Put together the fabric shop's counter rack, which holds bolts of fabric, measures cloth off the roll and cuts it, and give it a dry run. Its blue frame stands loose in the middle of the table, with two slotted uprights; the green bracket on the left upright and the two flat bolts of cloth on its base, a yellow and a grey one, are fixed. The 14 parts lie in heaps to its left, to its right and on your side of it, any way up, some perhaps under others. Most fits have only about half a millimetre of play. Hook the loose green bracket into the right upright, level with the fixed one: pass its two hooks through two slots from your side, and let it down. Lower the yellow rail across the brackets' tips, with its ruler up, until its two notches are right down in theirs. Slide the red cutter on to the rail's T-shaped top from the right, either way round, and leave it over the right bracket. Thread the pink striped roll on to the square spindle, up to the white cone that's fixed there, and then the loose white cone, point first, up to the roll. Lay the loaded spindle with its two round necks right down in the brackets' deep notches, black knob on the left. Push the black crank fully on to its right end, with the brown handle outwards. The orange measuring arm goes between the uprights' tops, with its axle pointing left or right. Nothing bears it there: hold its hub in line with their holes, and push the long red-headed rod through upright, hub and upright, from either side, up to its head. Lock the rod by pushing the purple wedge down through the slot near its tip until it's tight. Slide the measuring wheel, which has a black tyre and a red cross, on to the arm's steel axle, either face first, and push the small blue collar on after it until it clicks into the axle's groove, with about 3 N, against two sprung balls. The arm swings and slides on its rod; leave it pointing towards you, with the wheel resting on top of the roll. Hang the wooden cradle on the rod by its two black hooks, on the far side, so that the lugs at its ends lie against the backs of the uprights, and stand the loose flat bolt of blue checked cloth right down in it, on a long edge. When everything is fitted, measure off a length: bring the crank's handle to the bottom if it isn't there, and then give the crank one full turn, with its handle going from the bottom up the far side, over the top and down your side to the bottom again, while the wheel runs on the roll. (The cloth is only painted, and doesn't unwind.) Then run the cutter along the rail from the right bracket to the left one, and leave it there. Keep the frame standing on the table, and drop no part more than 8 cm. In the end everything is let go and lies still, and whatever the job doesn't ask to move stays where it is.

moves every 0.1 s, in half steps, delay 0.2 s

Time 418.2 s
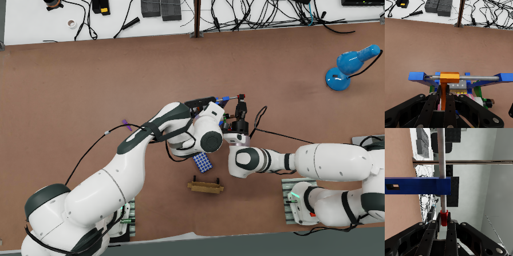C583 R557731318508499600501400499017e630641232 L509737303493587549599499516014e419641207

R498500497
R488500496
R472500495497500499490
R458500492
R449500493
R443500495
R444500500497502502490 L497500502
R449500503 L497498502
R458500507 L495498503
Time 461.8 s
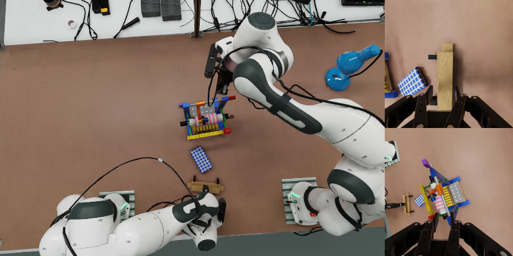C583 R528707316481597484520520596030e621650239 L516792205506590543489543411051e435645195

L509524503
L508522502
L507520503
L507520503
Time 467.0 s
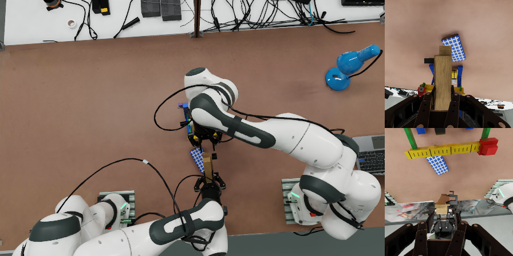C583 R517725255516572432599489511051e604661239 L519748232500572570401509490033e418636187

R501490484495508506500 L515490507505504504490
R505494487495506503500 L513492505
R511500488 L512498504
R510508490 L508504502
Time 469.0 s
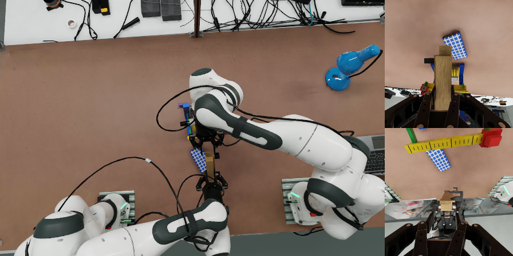C583 R517723252511571430599492508051e607657237 L521747233499570571400506493033e420637188

hold
R504498499
R506498498
R504498499
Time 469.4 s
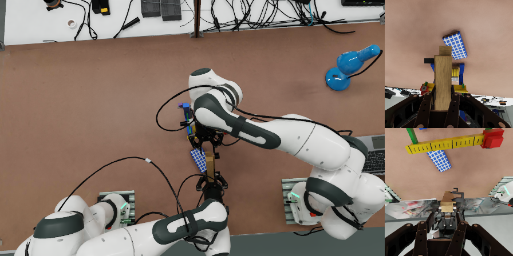C583 R517724252511571430599492508051e607658238 L521747233499570571400506493033e420637188

R504498499
hold
hold
R505512487
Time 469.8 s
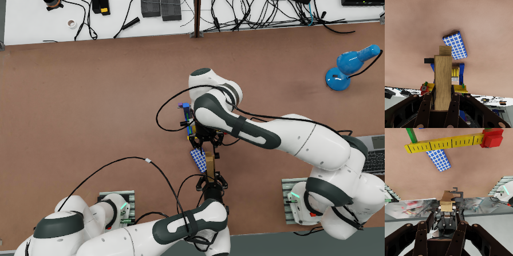C583 R517723252512570430599492508051e607657238 L521747233499570571400507493033e420637188

R509524474
R512540460503502501500
R515550451
R517548450
R520540452
R519530460
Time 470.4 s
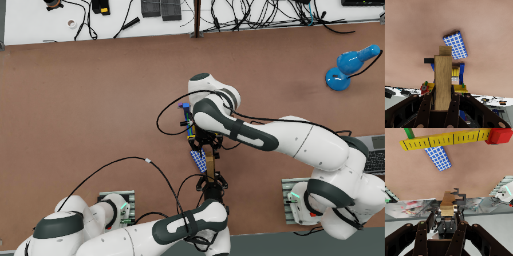C583 R517727249512570429599491508051e607657237 L521747233500570571401507493033e419637188

R518524466
R515520473
R510516476
R509512482
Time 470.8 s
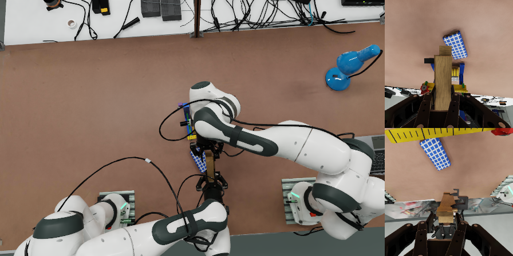C583 R518733244512570429599491509051e609654234 L521747233500570571401507493033e419637188

R507508485
R507506488
R506504491
R504502492
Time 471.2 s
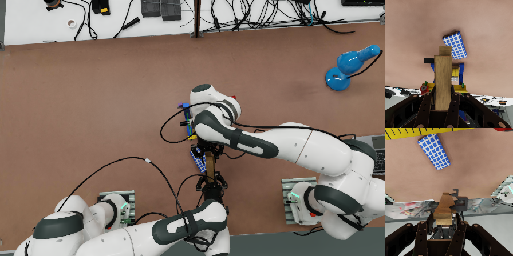C583 R519734242513570430599491509051e609653234 L521747233499570571400507493033e419637188

R506502491
R506502491
R505502494
R502502496
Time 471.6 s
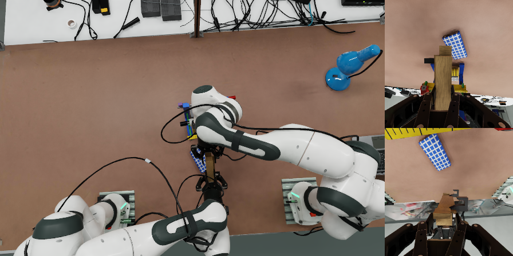C583 R519734242511571431599492508051e610651232 L521747233500570571400507493033e419637188

hold
R497502502
R497502502
R496500501
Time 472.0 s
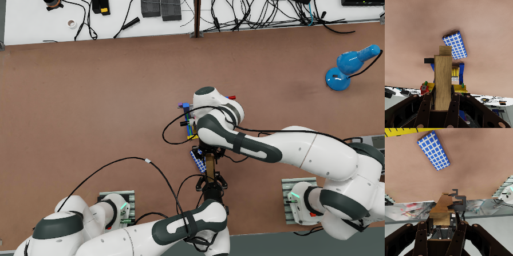C583 R520734241511572431599492507051e611650231 L521747233500570571400507493033e419637188

R496500501
R496500501
R496502501
R496502501
R496502501
R496502501498500501460
R497502502498500501460
R497502502498500501460
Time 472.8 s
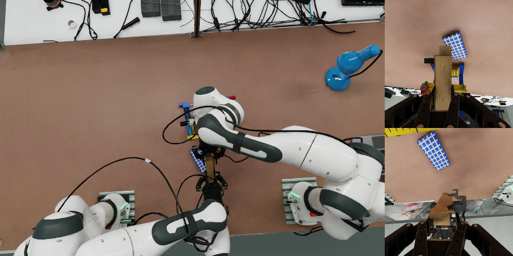C583 R520734241511571431599492507050e611650231 L521747233500570571400507493033e419637188

R501502502499500498466
R502502503499498498468
R502502503499498498468
R502502503499498498468
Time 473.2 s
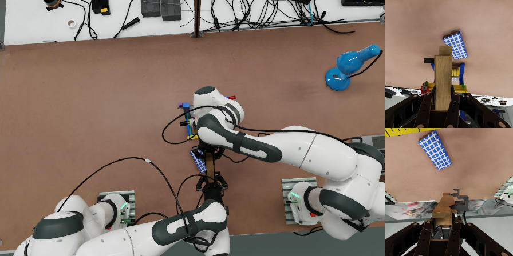C583 R519734241510571431600493506033e611650231 L521747233500570571400507493033e419637188

R504500502
R504500502
R504498502
R504498502
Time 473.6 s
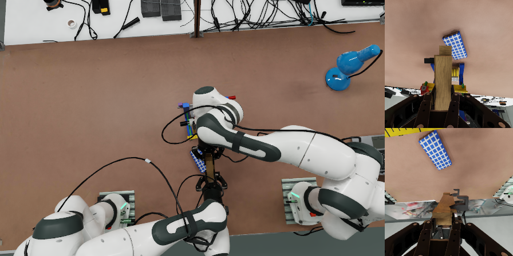C583 R519735241510571430600493507033e611651232 L521747233500570571401507493033e419637188

R506498501
R506498501
R506498501
R506498501
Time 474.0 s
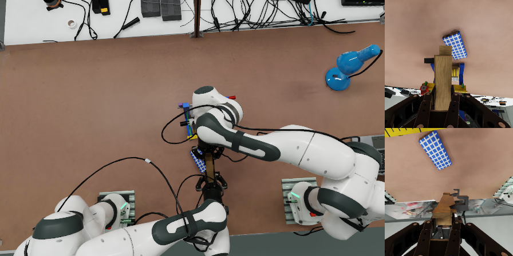C583 R519735241510571430599493507033e610651232 L521747233500570571401507493033e419637188

R506498501
R506500501
R504500502
R504500502
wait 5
L499502498500500500516
L497502499500500500516
L497502499500500500516
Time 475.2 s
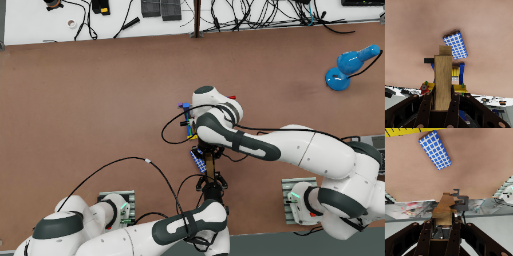C583 R519734241511571430599493507033e611651232 L521747233500570571401507493033e419637188

L499502498500500500509
R492498496
R492498496
R492498496
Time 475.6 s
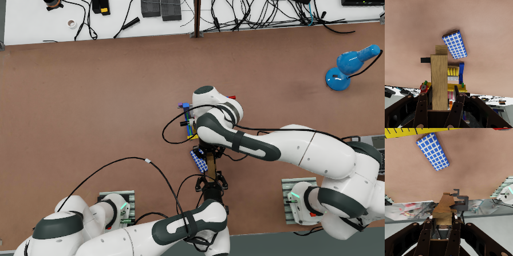C583 R521735242512571431599491508033e611651232 L520747233499570572401507492048e419637188

R492498496
R492498496
R492498496
R492498496
R489496495 L500488486
R489496495 L499474474
R491496494 L497450453
R491496494 L490428436
R491496494 L452412465496490491500
R491496494 L415404500494480480500
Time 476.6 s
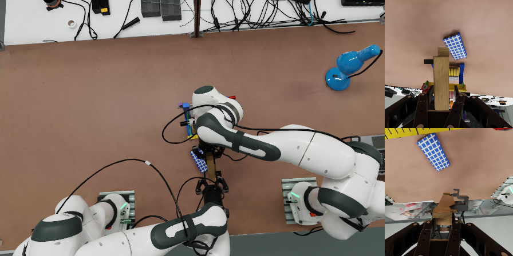C583 R520735242512571431599491508033e611651232 L521744230500570571400507493048e417636186

R506478501493506500490 L379408549490470471500
R520462511489510498490 L351414583488466465500
R548434530483520492490 L342420601487464460500
R572408545478528489490 L340424607487460456500
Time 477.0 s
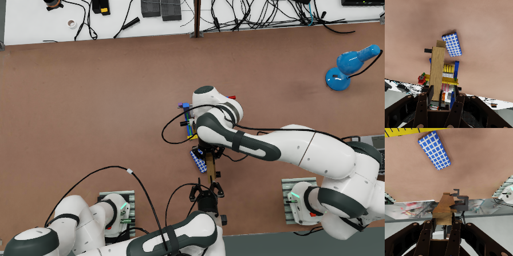C583 R520734241511570430599492507033e611651232 L512732228499572569403515483048e404634178

R595382564470538484490 L348428607486458451500
R606368573463546482490 L358430604484456448500
R612364578458552478490 L374432613482450442500
R611368581454554476490 L389432622480446439500
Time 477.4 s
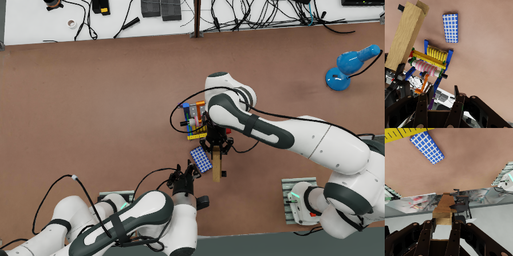C583 R526725246505563423599490498033e615649234 L492722243500576565412530464048e383634169

R606376587450558473490 L422436634478440433500
R599382592445562472490 L451442640477434428500
R586398601441568470490 L498456642476430427500
R575412606437570468490 L536464645475426428500
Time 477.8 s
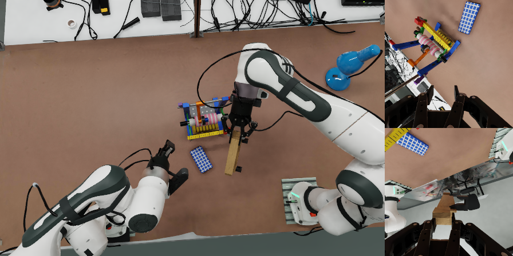C583 R543702263484543411592475472033e627646238 L472710264508582557441550437048e369638162

R554442611434572468490 L575476635475432435500
R536464609432572469490 L600490632477438441500
R507500609431572470490 L605502615480448453500
R483530613430574468490 L597508599482458464500
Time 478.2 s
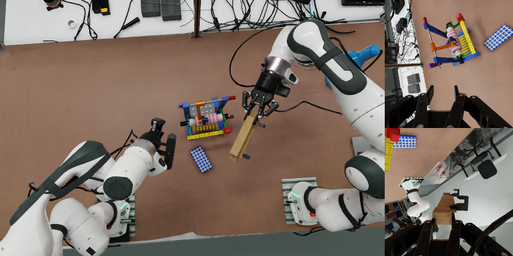C583 R553689279458523412575455453033e635646242 L472704279519583553481556420048e372637164

R454566614431572470490 L580508578486468473500
R437590613431572470490 L565502562490474478500
R424610608433568473490 L543496545494482485500
R416622604437564475490 L527494532496488491500
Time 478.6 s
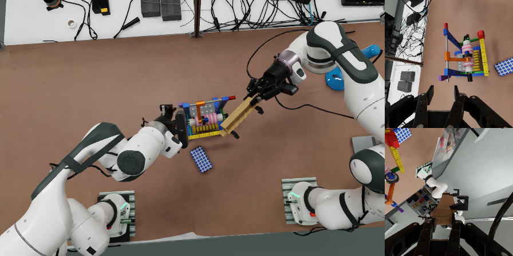C583 R552692300425503433543426448033e639646243 L485705292526582550511549414048e385633177

R410626591443556476490 L516494523497490492500
R405628584446552478490 L511496519498492494500
R414614566456542482490 L511498519498492497500
R424602552464534486490 L510498518498494497500
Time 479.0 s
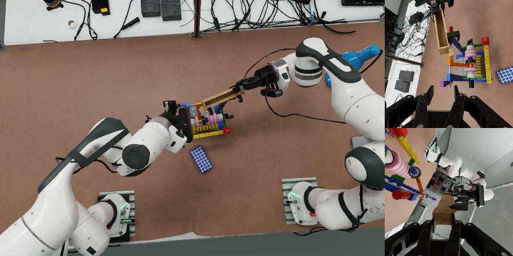C583 R540710317407497463517409463033e637648246 L488705294527582550516548414048e388632180

R448582523472522490490 L511498517498496497500
R466570504479514495490 L509502513
R485554486488508496490 L508502509
R496542476492504498490 L505502504
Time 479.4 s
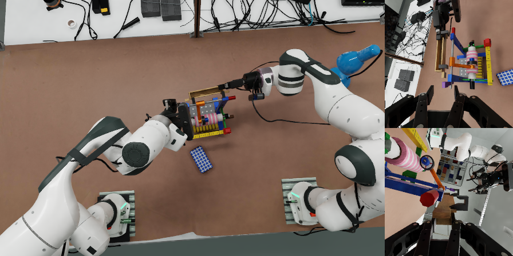C583 R529725324402500480505403476033e633652249 L489704296527582550519547414048e389632180

R499526481
R498514487
R497506492 L498498497
R495502493 L496498498
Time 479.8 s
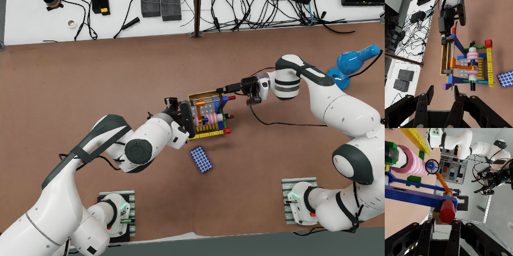C583 R529731322402500482503402482033e632653250 L490705297527582550519546413048e391632182

R495502493e490498492 L496498498
R497502495 L496498498
R497502495 L495498496
R499500496 L495498496
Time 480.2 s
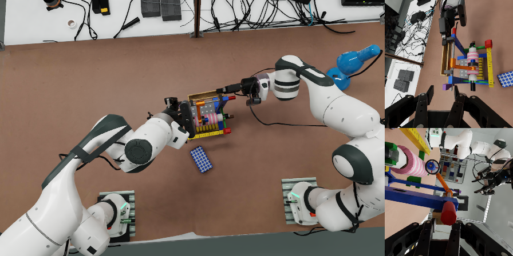C583 R528731322401500483504402482033e631653250 L490705297527582550519546413048e391632182

R503498498 L495498496
R504496499 L495498496
R504496499 L495498496
R503496498 L495498496
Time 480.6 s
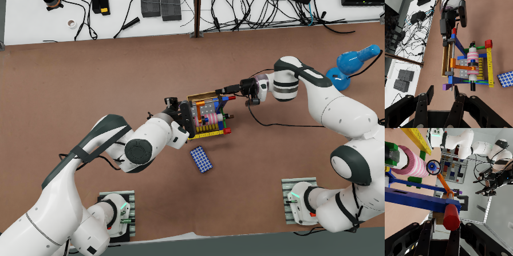C583 R527732322401500483503402481033e630653249 L490705297527582550519546413048e391632182

R501496497 L495500496
L496502498
L496504498
L498504497
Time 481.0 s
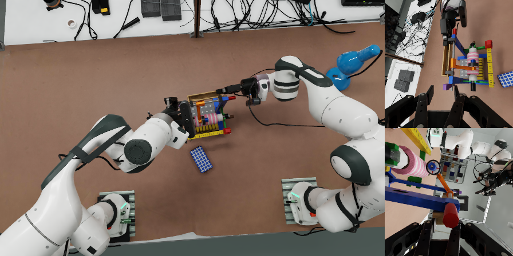C583 R528732322401500483504402481033e630653249 L490704297527582550519547414048e391632182

L498504497
hold
hold
hold
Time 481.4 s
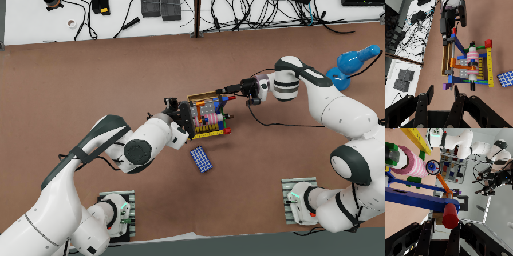C583 R528732322401499483504402481033e630653249 L490705297527582550519546414048e390632181

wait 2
R501504502
R502506503
R501508504
R501512504
R501514504
R499516506
R499518506
R499520506
R497520507
R497522507
R497524507
R497526507
R496528508
R496528508
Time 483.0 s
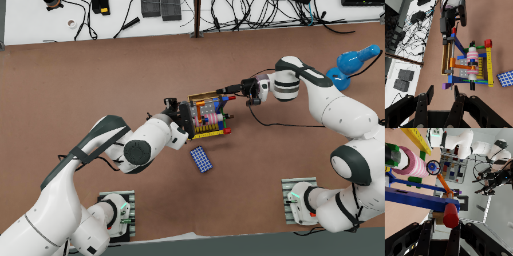C583 R528732322401500483504402481033e630653249 L490705297527582550519546414048e390632181

R496530508
R494532509
R496534508494498499490
R495534506492498498490
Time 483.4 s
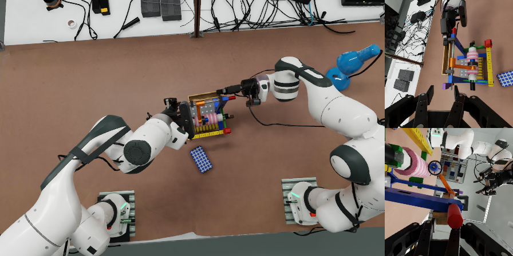C583 R529733322401500483503402481033e630653250 L490705297527582550519546414048e390632181

R495532506486498497490
R495532506483498497490
R495532503482498498490
R495532503481498496490
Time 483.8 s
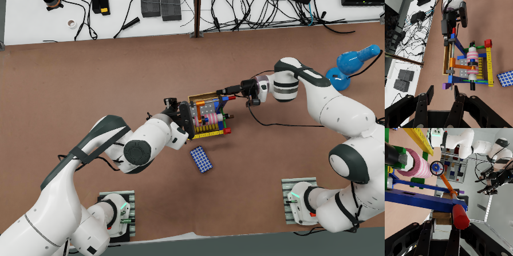C583 R529735322401500484503401483033e630654250 L490705297527582550519546414048e390632181

R495532503483498497490
R494532502483498497490
R494530502489498498490
R494528502489498498490
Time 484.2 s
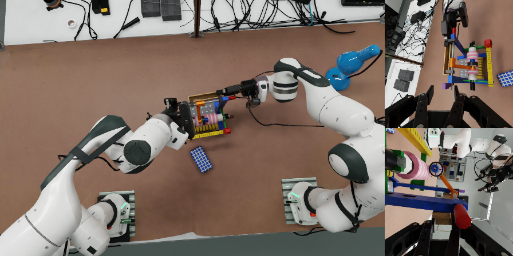C583 R529736322401500484502401489033e630654251 L490705297527582550519546414048e390632181

R494526502492496498490
R494526502492496498490
R494524502493496497490
R494524502494496499490
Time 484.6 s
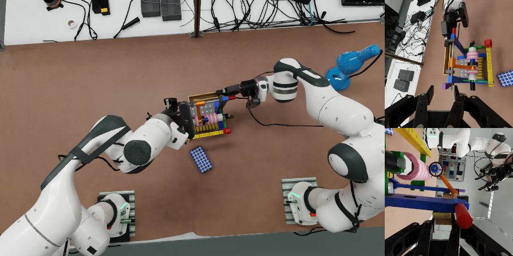C583 R529737322401500484502400491033e630655251 L490705297527582550519546414048e390632181

R494518502
R494508502
R495504503
R498504504
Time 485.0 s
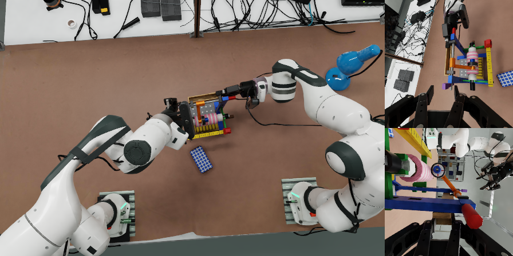C583 R528739322401499484502400494033e629656252 L490705297527582550519546413048e390632181

R502504503
R502504503
R502504503
R502504503
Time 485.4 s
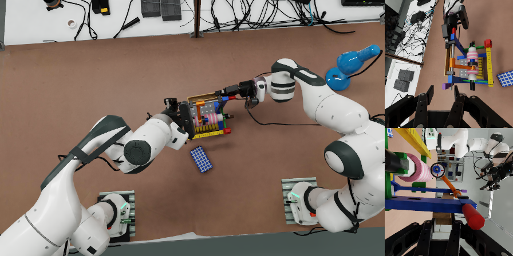C583 R528739322402498483503400494033e629657253 L490705297527582550519546413048e390632181

R502504503
R502504503
R502504503
R502504503
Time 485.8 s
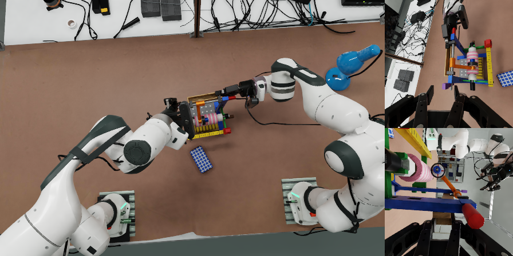C583 R528739322402499482502400494033e629657253 L490705297527582550519546413048e390632181

R502502503502502499514 L500500500500500500539
R502502503502502499513 L500500500500500500539
R502504503502502499513 L500500500500500500538
R501500502500502500508 L500500500500500500524
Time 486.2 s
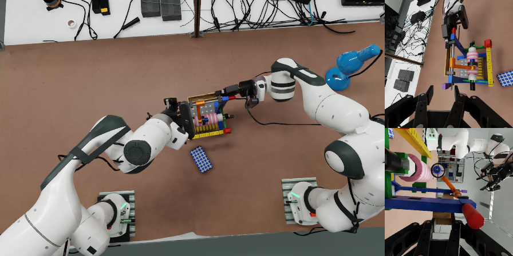C583 R528740322402499482502400494035e629657253 L490705297527582550519546413056e390632181

R499488496 L500500500500500500511
R498486494
R498486494
R498486494
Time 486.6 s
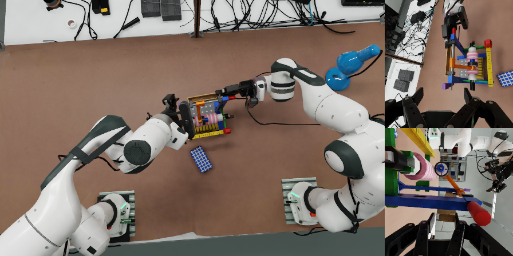C583 R528742323401502484499400494046e629657253 L490705297527582550519546413087e390632181

R501486494
R502488496
R502490499
R503492501
R516492501 L503514491499506506500
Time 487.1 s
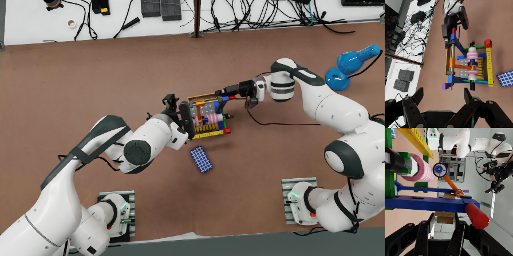C583 R528741322402500483501400494046e629657253 L490705297527582550519546413087e390632181

R528492502499498503500 L507528478498512508500
R552492508 L515554458497522517500
R572496509 L522576444493528522500
R595488508 L532604427492538530500
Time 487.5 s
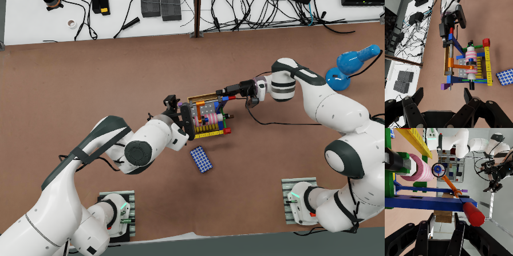C583 R529739323402499482502400494046e630657253 L490706295527583549515547413087e390632181

R609478503 L539622415490544536500
R601464496 L545634406489550541500
R590452489 L547638402491552543500
R569452484 L548638404492554544500
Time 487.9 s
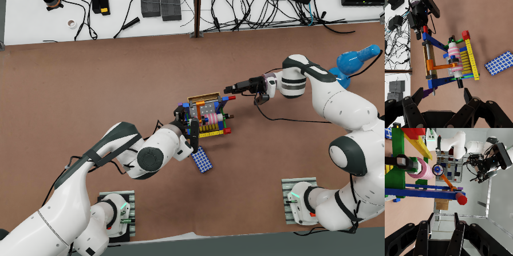C583 R542737326402497482504400494046e634656254 L495720284524588541491544411087e393632183

R553458478498498494500 L545636406492554544500
R533474477495498493500 L543636410493554546500
R519490478495498493500 L542634413496554547500
R508500480494498495500 L546632418496554547500
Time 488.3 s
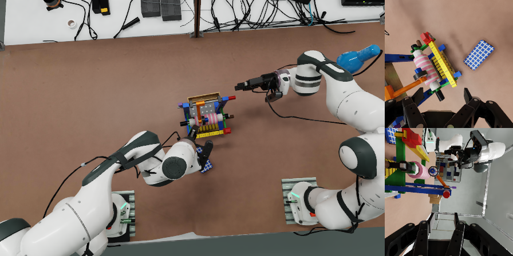C583 R552730327402497483505400492046e638653251 L502741268516594530458534416087e401633188

R505506482494498495500 L551630419497554546500
R504506485494498495500 L551624426496552544500
R504504485497498495500 L552622431497550541500
R504502488497498495500 L545604445498544536500
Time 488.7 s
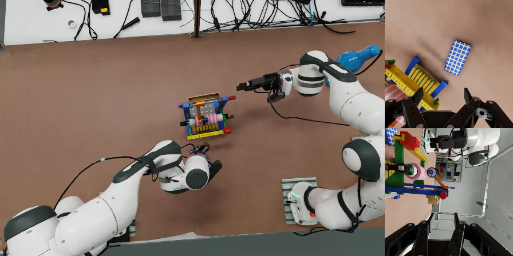C583 R553729326402497483504400492046e639651250 L507760252503597523431519430087e413636194

R504500492 L539588458499538530500
R502500496 L528572481499526523500
L519560496501518516500
L511550512502510511500
